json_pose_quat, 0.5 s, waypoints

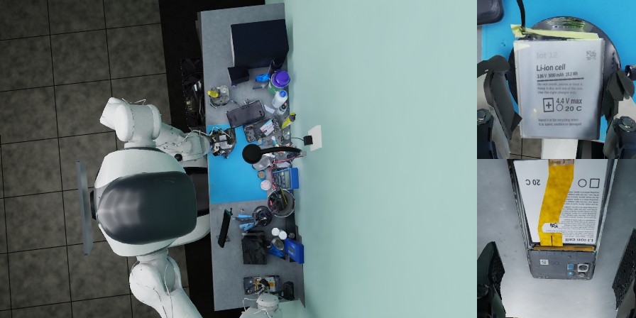R 351 -453 41, 3 4 -100, -6 -100 -4, 89. L 251 207 61, 50 13 -86, 8 -99 -11, 68. Camera 276 14 1510, 3 8 -100, 99 -12 2
{"right": {"position": [0.351, -0.453, 0.041], "rotation": [0.020, -0.999, 0.031, -0.014], "gripper": 0.089}, "left": {"position": [0.251, 0.207, 0.061], "rotation": [0.061, -0.964, -0.023, -0.259], "gripper": 0.068}}

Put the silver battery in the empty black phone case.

{"right": {"position": [0.231, -0.437, 0.048], "rotation": [-0.090, -0.970, -0.188, -0.126], "gripper": 0.090}, "left": {"position": [0.255, 0.206, 0.066], "rotation": [0.060, -0.962, -0.023, -0.267], "gripper": 0.050}}
